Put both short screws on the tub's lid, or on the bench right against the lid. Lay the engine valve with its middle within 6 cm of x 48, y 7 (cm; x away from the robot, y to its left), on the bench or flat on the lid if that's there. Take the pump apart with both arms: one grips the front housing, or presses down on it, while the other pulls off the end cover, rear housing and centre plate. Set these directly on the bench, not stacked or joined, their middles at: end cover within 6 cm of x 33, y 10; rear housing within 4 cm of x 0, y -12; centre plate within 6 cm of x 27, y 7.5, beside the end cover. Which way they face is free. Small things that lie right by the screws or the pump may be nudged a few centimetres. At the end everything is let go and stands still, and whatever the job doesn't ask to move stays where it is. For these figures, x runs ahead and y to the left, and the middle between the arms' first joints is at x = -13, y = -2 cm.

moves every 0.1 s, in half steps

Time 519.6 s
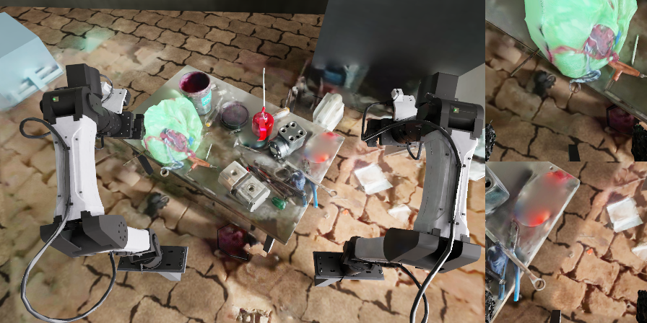C558 R597646360504587549600497497094 L418650365501589545600500497094

L516520505496516504492
L534540510494530508492
L547556514492544510488
L551556518493552512492
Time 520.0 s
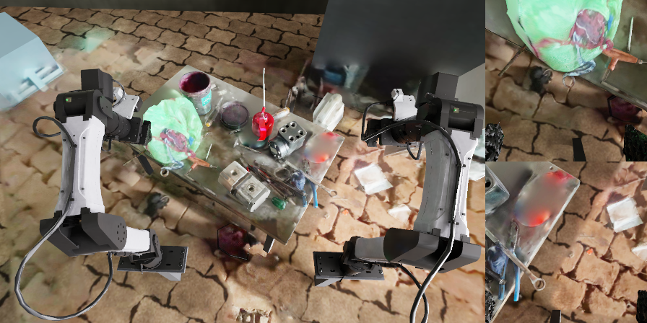C558 R597646360504587549600497497094 L423657365505592539599502484081

L549552522497554512488
L551552524498556510491
L553556525498558508487
L555556525498558506492
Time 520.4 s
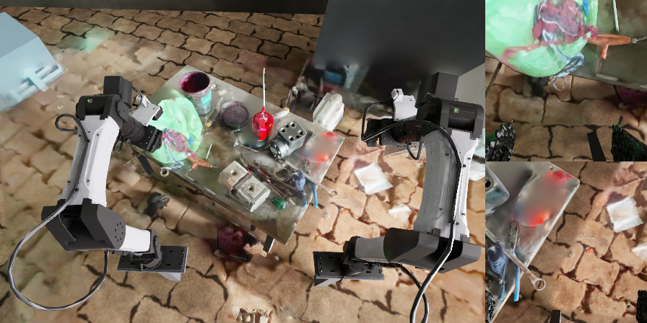C558 R597646360504587549600497497094 L430667367509594534591506459066

L559556525500560504488
L563556525500562502492
L565556523502562500487
L565556521502562498491
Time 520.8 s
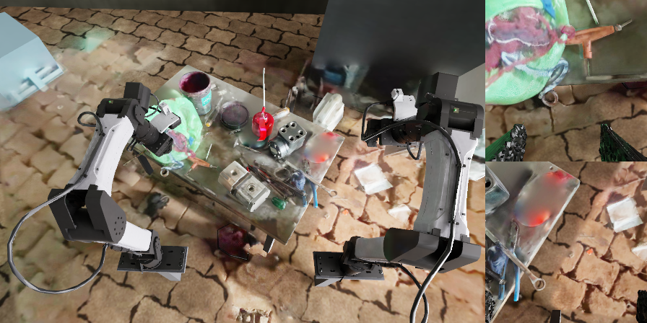C558 R597646360504587549600497497094 L438677370514595528576507436050

L565556521502562496488
L567554521502562494492
L567556519502562494488
L569558517502562492491
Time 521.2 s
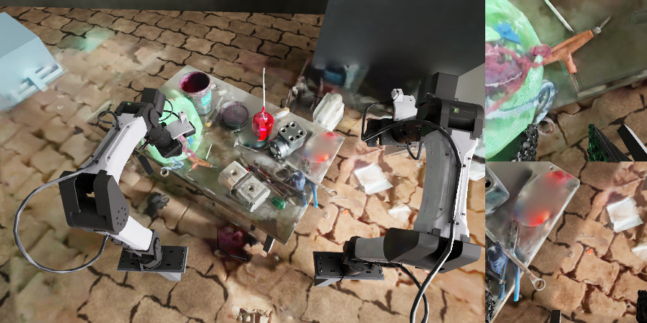C558 R597646360504587549600497497094 L445687373521595522555507417035

L569558515504562492492
L567558515504562490500
L569556515505562488500
L569556515507562488500
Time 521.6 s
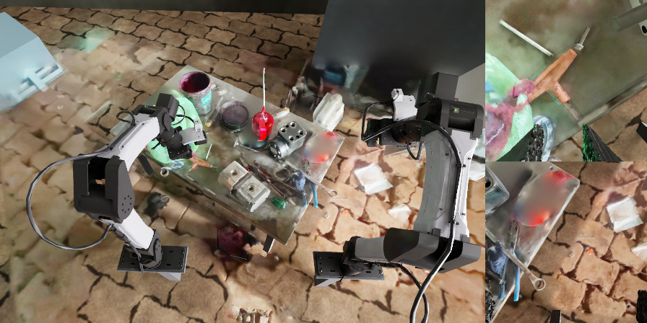C558 R597646360504587549600497497094 L454696376527595516531507405029

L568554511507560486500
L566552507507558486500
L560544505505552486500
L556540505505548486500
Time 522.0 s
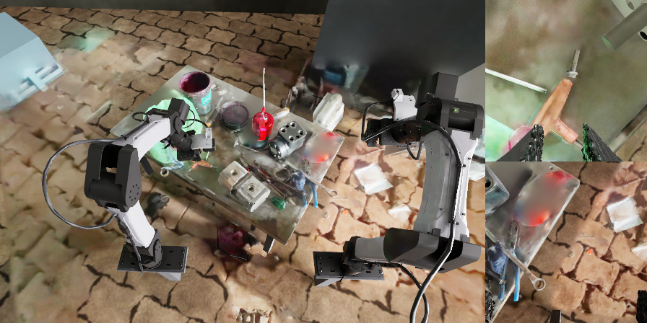C558 R597646360504587549600497497094 L461705378533594512506510401029

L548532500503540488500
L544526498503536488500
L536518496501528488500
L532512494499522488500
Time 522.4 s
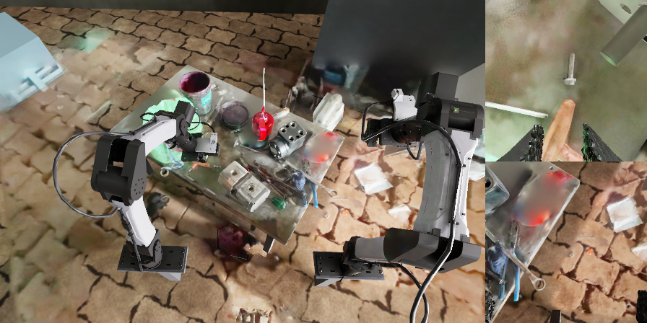C558 R597646360504587549600497497094 L465709380536593509493513401029

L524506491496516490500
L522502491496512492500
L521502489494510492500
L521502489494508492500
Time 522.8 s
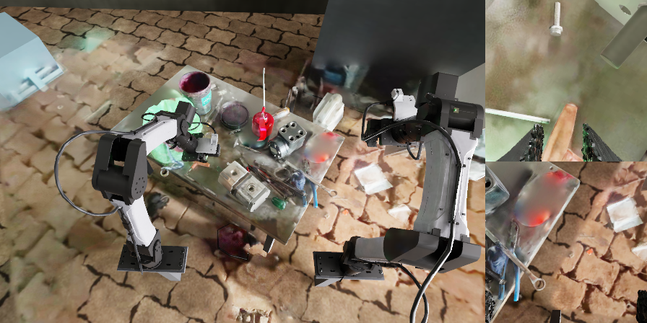C558 R597646360504587549600497497094 L466709380537592509490514402029

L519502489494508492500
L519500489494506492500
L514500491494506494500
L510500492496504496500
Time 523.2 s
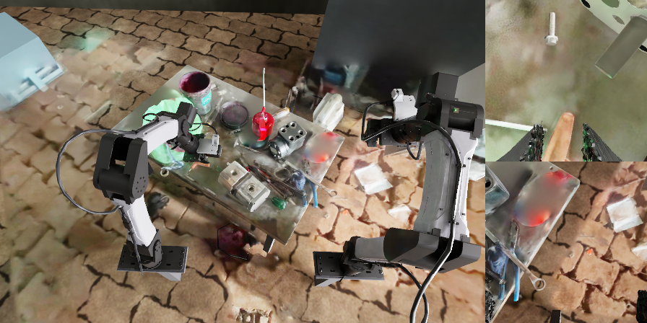C558 R597646360504587549600497497094 L467710379540591507488513402029

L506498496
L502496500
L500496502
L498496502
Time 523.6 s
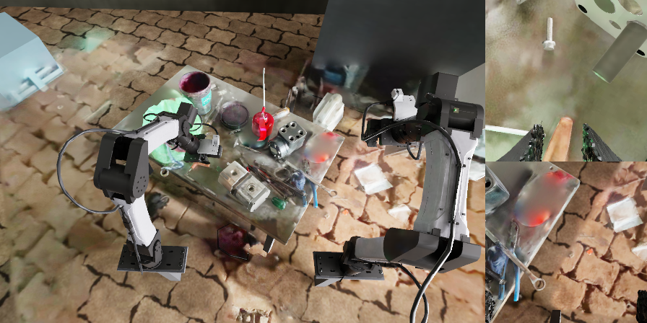C558 R597646360504587549600497497094 L468710379541591506487513402029

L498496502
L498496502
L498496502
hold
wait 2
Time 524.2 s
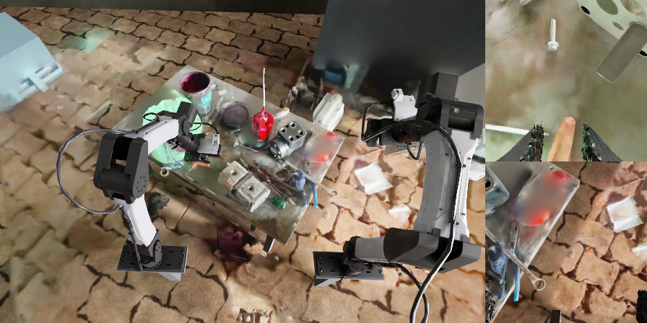C558 R597646360504587549600497497094 L468709379541591507487513402029

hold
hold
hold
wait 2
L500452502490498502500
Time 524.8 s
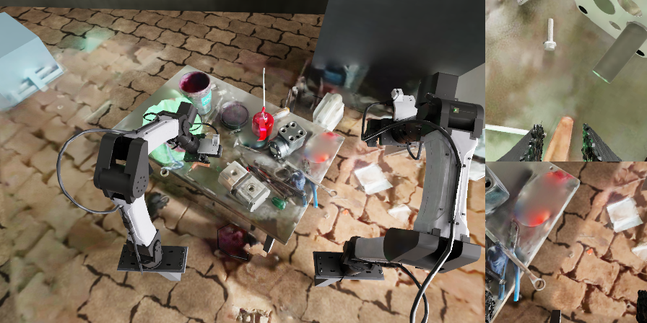C558 R597646360504587549600497497094 L468709379541591505487512402029

L502404504482498503500
L531426512474496503500
L558482499464496504500
L565554473454496506500
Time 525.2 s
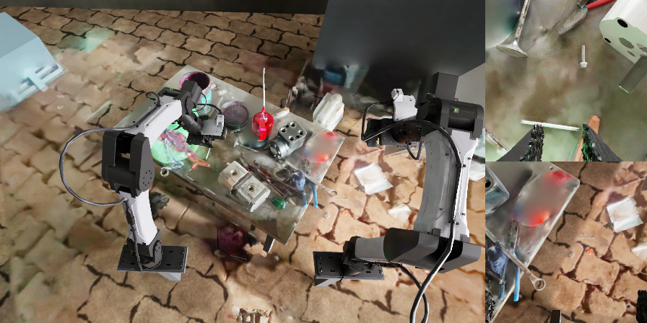C558 R597646360504587549600497497094 L474697386541591502486508401029

L562584465456494508500
L543566472468492504500
L537542490478490501500
L530524499486492499500
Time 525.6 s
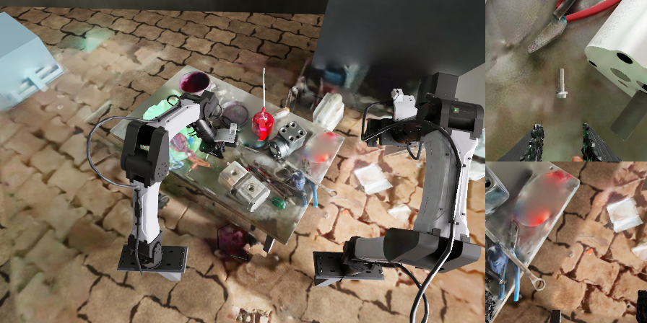C558 R597646360504587549600497497094 L481707382537592488486493401029

L526520499488492499500
L516516491490494500500
L511512488490494500500
L506508490492496500500
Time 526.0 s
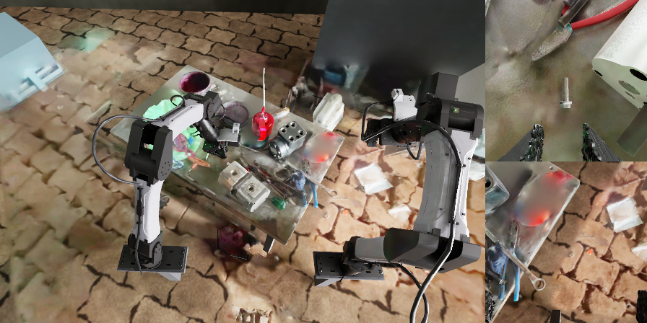C558 R597646360504587549600497497094 L483708383537592487487491401029

L506510492492496500500
L506508492492496500500
L506510492492496500500
L504508490494498500500
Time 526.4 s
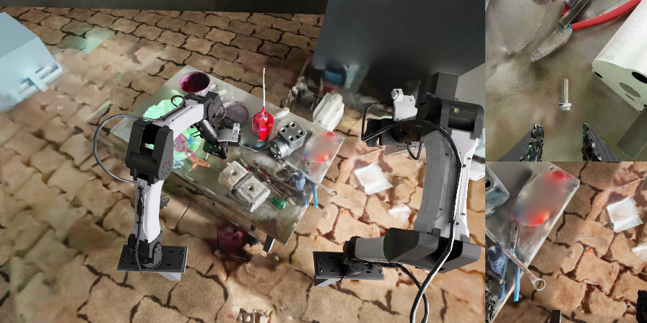C558 R597646360504587549600497497094 L484709383538592486489490401029

L504504492
L502502494
L500502496
L498502498
